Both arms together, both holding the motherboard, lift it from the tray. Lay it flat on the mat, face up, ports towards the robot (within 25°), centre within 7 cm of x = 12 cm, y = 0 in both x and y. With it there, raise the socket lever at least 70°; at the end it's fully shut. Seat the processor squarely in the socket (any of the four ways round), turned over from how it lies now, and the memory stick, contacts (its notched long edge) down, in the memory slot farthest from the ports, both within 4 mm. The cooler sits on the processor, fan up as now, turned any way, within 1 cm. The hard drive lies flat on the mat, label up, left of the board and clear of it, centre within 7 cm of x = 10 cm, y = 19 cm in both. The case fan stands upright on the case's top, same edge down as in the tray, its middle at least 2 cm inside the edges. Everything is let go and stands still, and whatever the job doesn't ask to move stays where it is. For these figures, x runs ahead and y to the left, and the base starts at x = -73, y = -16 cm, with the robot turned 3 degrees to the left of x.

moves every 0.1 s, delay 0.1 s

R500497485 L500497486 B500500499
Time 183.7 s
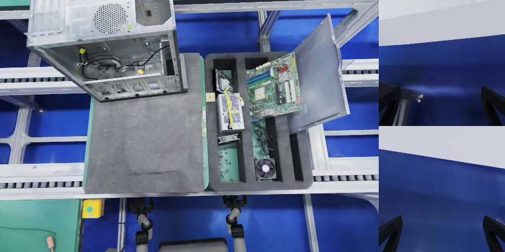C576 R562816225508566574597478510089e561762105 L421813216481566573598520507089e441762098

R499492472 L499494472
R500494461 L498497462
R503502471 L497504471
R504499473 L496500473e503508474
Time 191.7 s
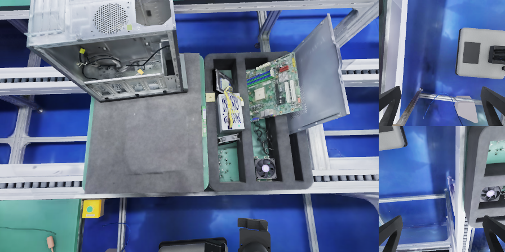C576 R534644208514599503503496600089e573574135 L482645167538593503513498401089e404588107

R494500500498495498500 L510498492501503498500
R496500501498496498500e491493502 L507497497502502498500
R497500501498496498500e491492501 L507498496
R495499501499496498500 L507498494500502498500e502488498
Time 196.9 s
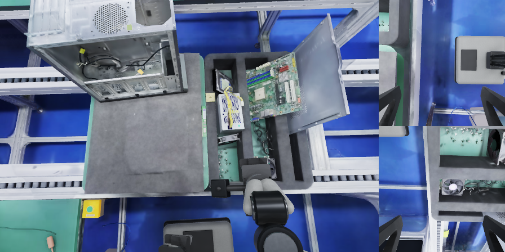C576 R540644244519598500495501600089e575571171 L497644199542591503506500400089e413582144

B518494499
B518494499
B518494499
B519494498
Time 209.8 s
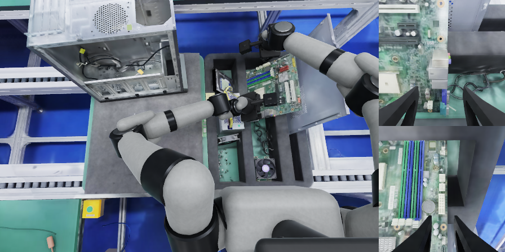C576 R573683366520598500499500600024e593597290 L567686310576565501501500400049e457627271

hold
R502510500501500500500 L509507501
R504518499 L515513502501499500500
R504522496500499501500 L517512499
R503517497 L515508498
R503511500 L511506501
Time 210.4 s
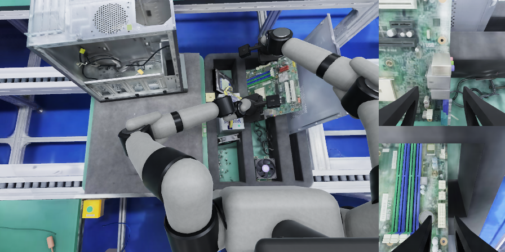C576 R574690366519598502497499600024e593600290 L572692310576565502502501400049e461631272

R504508501 L510505501
R500506500 L506503500
R498505499 L505502500
R500505500 L505503500
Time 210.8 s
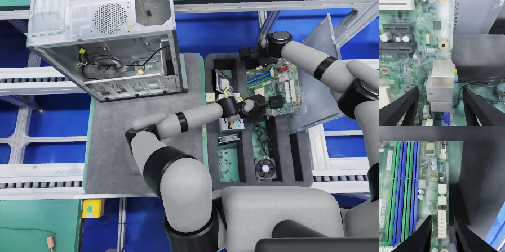C576 R575693366519598502498498600024e593603290 L575694311576565502502501400049e464633273

R502506500 L507503500
R502507499 L508503499
R501506500 L507502500
R500503500500500500476 L504500499501500499460
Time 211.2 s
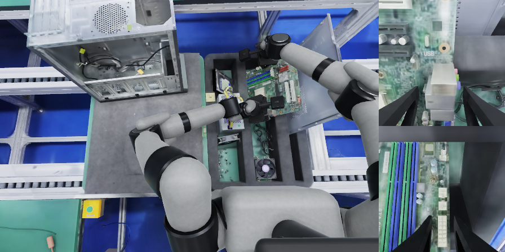C576 R576696366519598502498498600024e593604290 L577696311575566502502501400049e466635273

R500501500500500500476 L502498500501500499460
R500499500500500500490 L501498499500500499465
R500499500500500500491 L501497499500501499473
R500499500500500500491 L501497499500501499473
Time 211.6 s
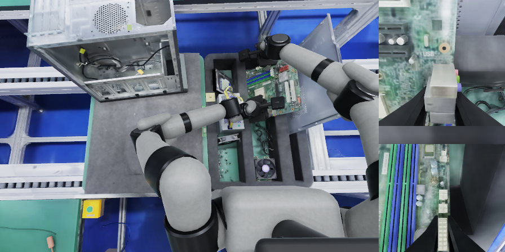C576 R576696366519598502498498600010e593604290 L577696311575566503503502400028e466635273

L501498499500500500473
L500498499
L501497499
L500498499
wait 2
L501498499
L501498499
L501498499
R500490500 L501489499
R500481500 L501480499
R502467501 L502465500
R502453504 L501455503
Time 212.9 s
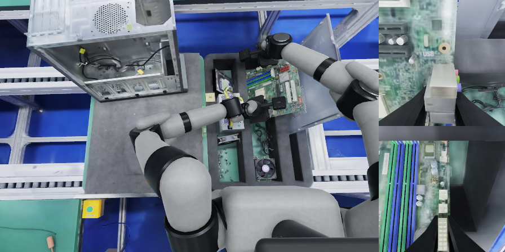C576 R576692364518598499498501600010e594601290 L577691309575567502502500400028e465633274

R502447506503500499491 L501450504
R502446506503500499491 L501450504
R499448504502501503491 L498452502500501503490
R496450502502501507491 L494452501500501507490
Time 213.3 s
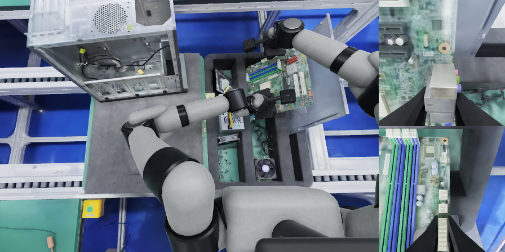C576 R575674365516599500498501600010e599592288 L576674309573568502502501400028e463625277

R493459502502501510491 L492460500500501510490
R492469502501500512491 L492470500500500511490e508480512
R492479499500500513491 L492479498500500512490e511483511
R493482498500501513491 L492482497500501512490
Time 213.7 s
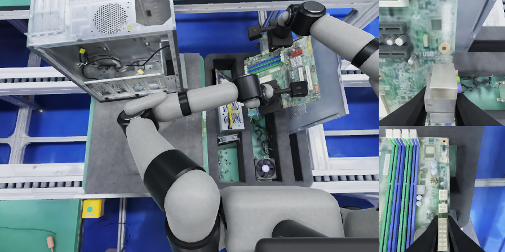C576 R571663364499600499499501600010e604586285 L572663309560580501502500400028e465616282

R490484496501501513491 L490483495499501513490
R488485494501501513491 L488484493499500513490
R485487489501500513491 L485486488500500512490
R482488486501500513491 L483488485500500512490
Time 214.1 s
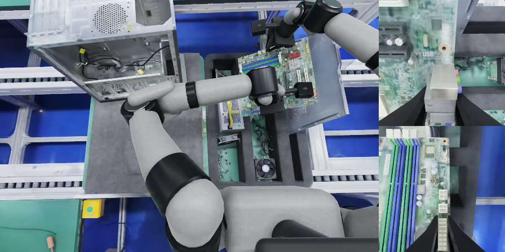C576 R565660360480598498499501600010e610586281 L566659305544590500501499400028e468610285

R480491481501501512491 L480490479500500511490e502483503
R478493478501501512491 L479492476500500511490e500487501
R485495484501501508491e514505491 L484494484501501508490
R486497483501501507491 L485496483500501506490
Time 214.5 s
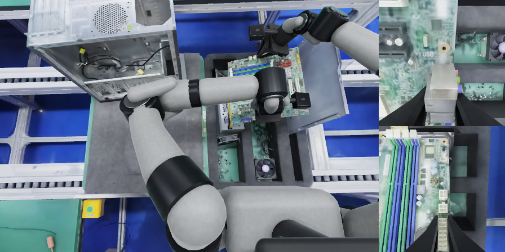C576 R556658352464593498499501600010e617587277 L557657296529596499501499400028e469605286

R481498477501501508491 L481497478501500508490
R481500476500501508491 L481498475500500508490e495464497
R482501477500501508491 L481498477499500508490e494438494
R480499478500501509491 L479495478500500508490
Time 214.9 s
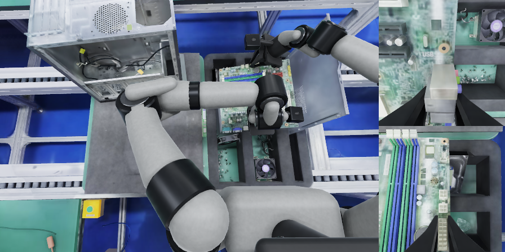C576 R547659342453588498499502600010e621590274 L548658286517599499501499400028e468598284

R481497480501500508491 L481494481501500507490
R490498488501500504491 L490495489501500504490
R493498491501500503491 L493495491501500503490e506467491
R491498489501500504491 L492497490500500503490e506467490
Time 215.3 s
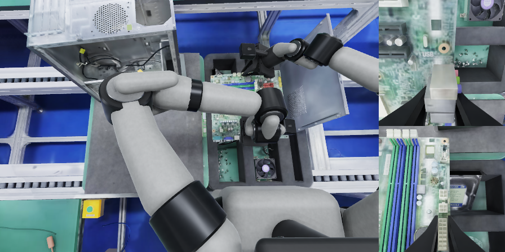C576 R541658336446584499499501600010e624591272 L542659280508600500501500400028e468581281

R491500489500501504491 L492495489500500504490
R493500491500500503491 L495495490
R495499493501500503491 L497496494500500501490
R496499494 L498496495500500501490e509474490
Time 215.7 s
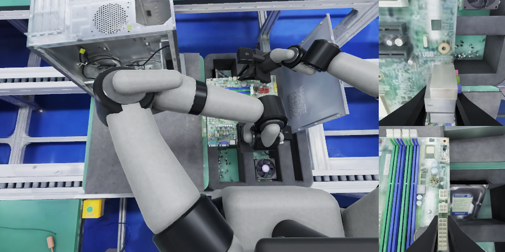C576 R538659332442581498499501600010e625592271 L539658276503600499501499400028e470572278

R496500494501500502491 L498496494500500502490e512468487
R496499495 L497496496
R498499496500501501491 L499497497501500501490
R499500496 L500497496e510479490
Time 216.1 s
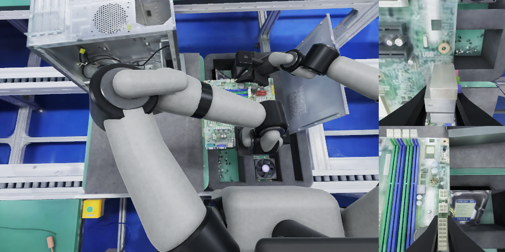C576 R535659330439580499498500600010e625593270 L537658274501600500501500400028e473565275

R500501498 L501497497e509481491
L503496500
R502499500 L503497502
L503497501
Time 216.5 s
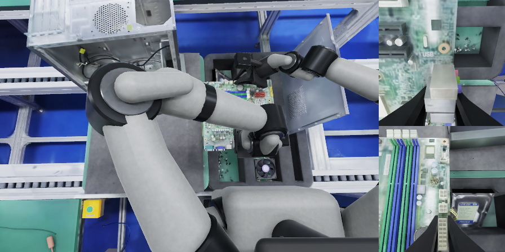C576 R535659328439579498498501600010e625593270 L536658273500600499501499400028e474561273

R502499500 L503498501
R503499501 L503497501
R502499501 L502498501
L502498502
L502498502
L502498501
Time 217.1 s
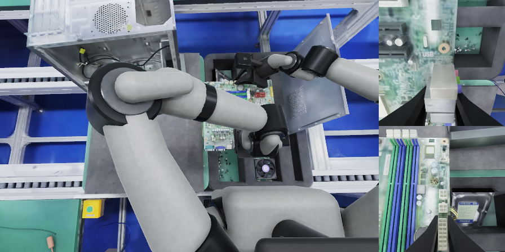C576 R535659328439579498499501600010e625593270 L536658273500600499501499400028e474561273

L501498501
L501498501 B498504500
L501498501 B495508500
L501498501 B493512500
L501499501 B490515500
B490516500
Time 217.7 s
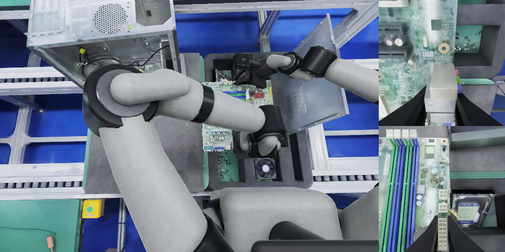C576 R533659327439579498499501600010e623593269 L534658272500600499501499400028e472561272

B489516500
B489516500
B489516500
B489516500
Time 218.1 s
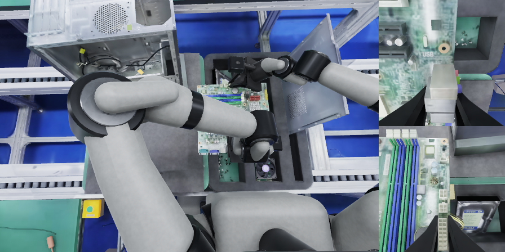C576 R529659324439579499499501600010e619593266 L530658269500600499501499400028e468561269

B489516500
B489516500
B489516500
B489516500
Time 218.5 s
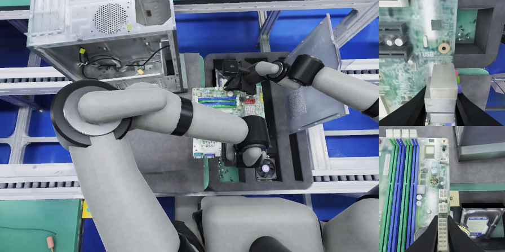C576 R524659322439579499499501600010e615593263 L526658266500600499501499400028e464561266

B490516500
B490516500
B490516500
B489516500
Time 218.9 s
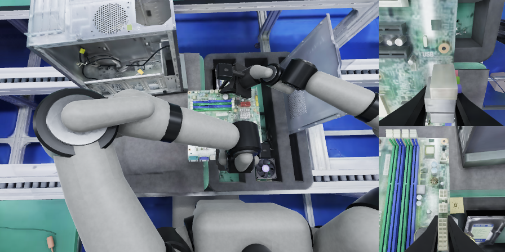C576 R520659319439579499499501600010e611593261 L521658264500600499501499400028e459561264

B489516500
B489516500
B489516500
B489516500
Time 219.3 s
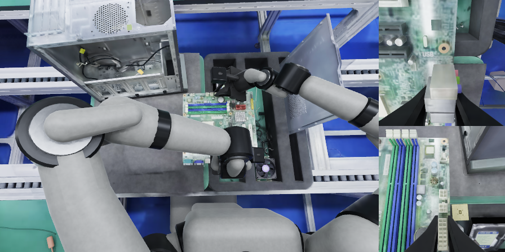C576 R516659316439579499499501600010e607593258 L517658261500600499501499400028e455561261

B489516500
B489516500
B489516500
B489516500
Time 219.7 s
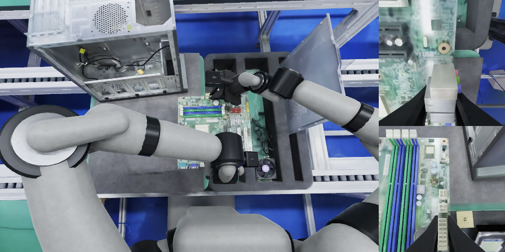C576 R512659313439579499499501600010e602593255 L513658258500600499501499400028e451561258

B489517500
B490517500
B490517500
B490516500
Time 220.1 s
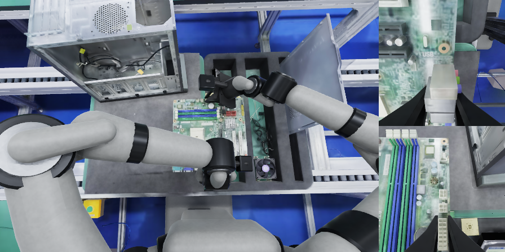C576 R508659311439579499499501600010e598593252 L509658255500600499501499400028e447561255

B489516500
B489516500
B489516500
B489516500
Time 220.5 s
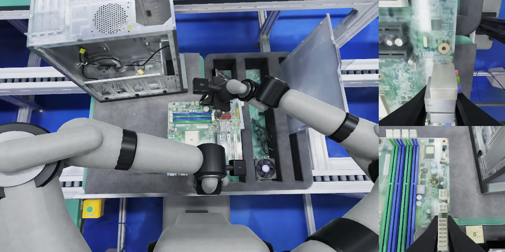C576 R503659308439579499499501600010e594593249 L505658252500600499501499400028e442561252

B489516500
B489516500
B489516500
B489516500
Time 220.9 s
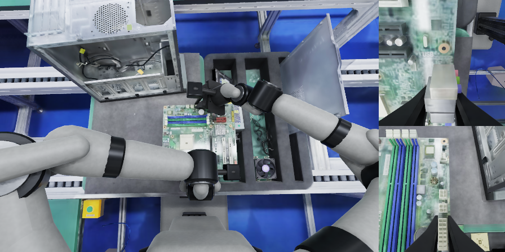C576 R499659305439579499499501600010e590593247 L500658250500600499501499400028e438561250

B489516500
B489516500
B490516500
B490516500
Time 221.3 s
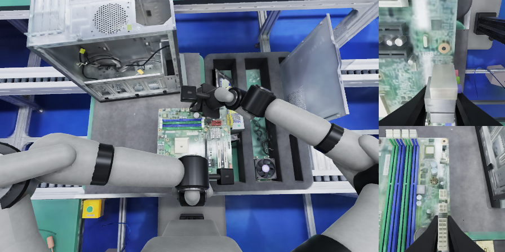C576 R495659302439579499499501600010e585593244 L496658247500600499501499400028e434561247

B490516500
B489516500
B489516500
B489516500
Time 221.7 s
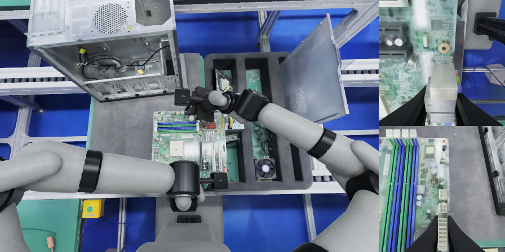C576 R491659300439579499499501600010e581593241 L492658244500600499501499400028e430561244

B489516500
B492512500
B495508500
B497504500
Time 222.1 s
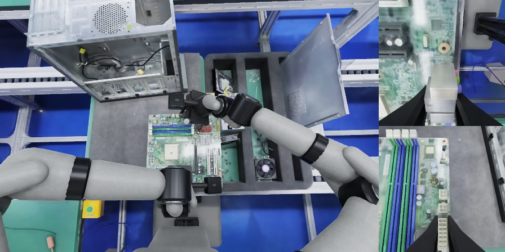C576 R487659297439579499499501600010e578593239 L488658242500600499501499400028e427561242

hold
hold
hold
R490509505500500501491 L490509505
R480519511 L480519511500500501490
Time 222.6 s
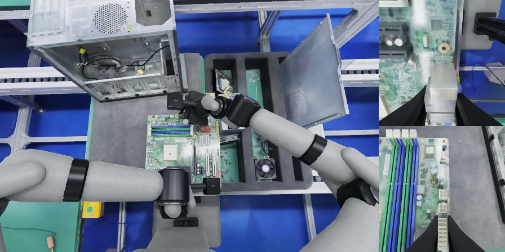C576 R487659298439580499499501600010e576595240 L488659242501600499501499400028e425562241

R472525513 L473525513e488504496
R480516507 L481515507e496494493
R480514508 L481514507
R478517514 L478519513
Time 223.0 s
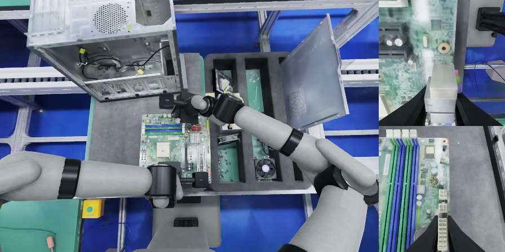C576 R479668301439579498499501600010e570602246 L480667246500600499501499400028e421564240

R472522515 L473524513
R481515508 L482515507
R484515507501500501491 L485517506500499501490
R485519509 L485521508
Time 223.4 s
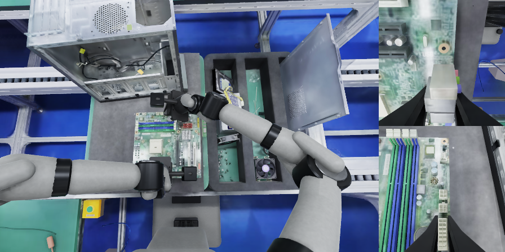C576 R471675305439579498498501600010e563608250 L473674250500600499502499400028e418567240

R484522509 L484523506
R487516505 L487516503
R493512504 L492514501
R497511503 L496514500
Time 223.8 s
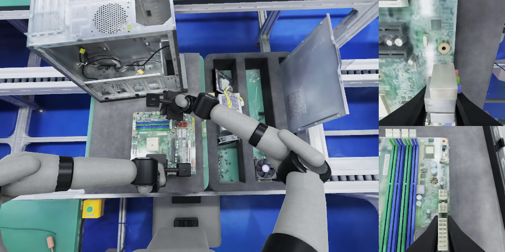C576 R467683307439579498498501600010e559613252 L468682252500600499502499400028e417571241

R499511502 L496513500
R498509501 L496511499
R498507502 L496510498
R498507502 L496509498
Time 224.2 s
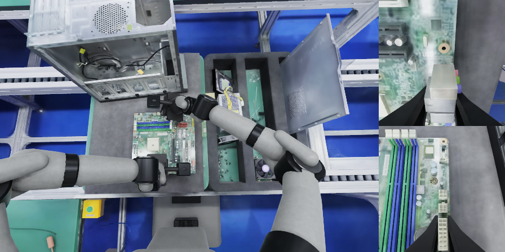C576 R467686308439579498498501600010e558615252 L468686252500600499502499400028e417574243

R498507502 L496509498
R499508501 L496509498
R499505502 L496507499
R499503501 L496504498
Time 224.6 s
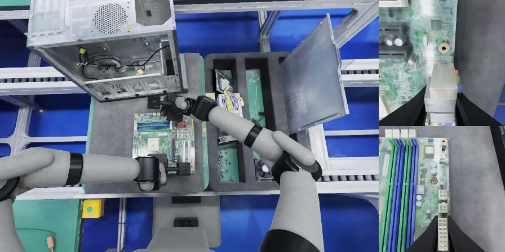C576 R466689308438579499498500600010e557617252 L468688253500600499502499400028e417576244

R500502500 L497503497
R500502500 L497502497
R500502500 L497502497
R500502500 L497502497
R500502500 L497502497
R500502500 L498501498
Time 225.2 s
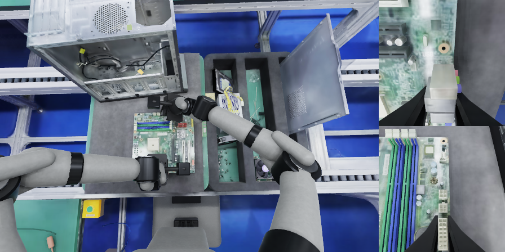C576 R466689308438579499498500600010e557617252 L468689253499600500502500400028e417576244

R500502500
R500502500
R500502500
R500504500 L500501499
R500506500 L500503499
R500508500 L500505499
R500500500 L500500500
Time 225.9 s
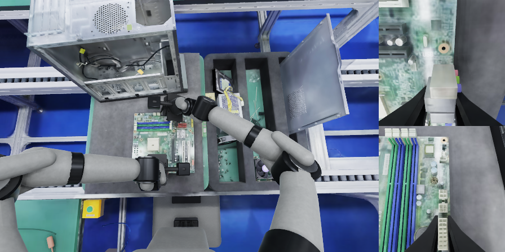C576 R466689308438579499498500600010e557617252 L468690253499600500502500400028e417577245

R500500500 L500500500
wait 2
L500499500500500500515
L500499500500500500515
L500500500500500500513
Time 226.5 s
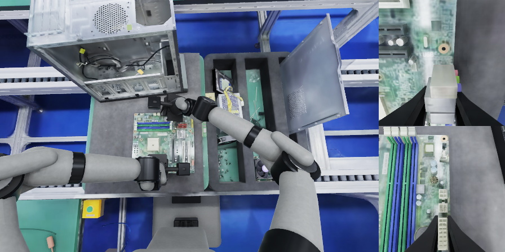C576 R466690308438579499498500600010e557617252 L469690253500600500501500400039e418577245

L497499500
L497499501
L497499500
L498499500
L498478501500502500500
L498458501500504500500
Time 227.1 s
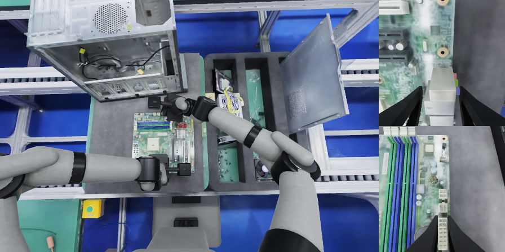C576 R466690308438578499498500600010e557617252 L469688251501600498500498400041e418574244

L496467507501511501475
L497486509501517501475
L497497509501518500487
L496499506500518501500e499491493
